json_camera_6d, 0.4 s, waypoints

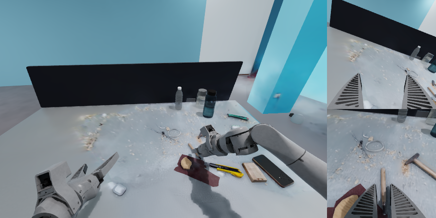R 183 230 740, -23 38 90, 93 -19 31, 36. L -235 196 495, -1 -16 99, 93 -36 -5, 119. Base. Camera 607, -1 -86 -51
{"right": {"position": [0.183, 0.230, 0.740], "rotation": [-0.290, -0.905, 0.311, 0.930, -0.189, 0.315], "gripper": 0.036}, "left": {"position": [-0.235, 0.196, 0.495], "rotation": [-0.358, -0.921, -0.152, 0.934, -0.355, -0.046], "gripper": 0.119}, "base": [0.000, 0.000, 0.000]}

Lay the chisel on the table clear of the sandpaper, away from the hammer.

{"right": {"position": [0.179, 0.235, 0.748], "rotation": [-0.290, -0.904, 0.313, 0.929, -0.188, 0.318], "gripper": 0.037}, "left": {"position": [-0.235, 0.196, 0.495], "rotation": [-0.358, -0.921, -0.151, 0.934, -0.355, -0.046], "gripper": 0.119}, "base": [0.000, 0.000, 0.000]}
